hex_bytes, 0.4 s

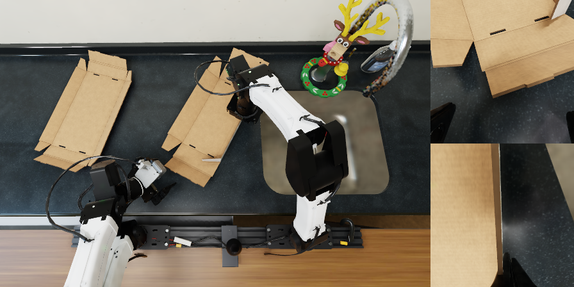R 86 731 292, -2 100 1, 89 2 -46, 2. L -174 732 104, 58 65 49, 60 6 -80, 95. Camera 780, -1 96 26, 100 1 0

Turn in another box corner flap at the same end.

7FD7FC800800800800FFF7097E58D281587E81D000
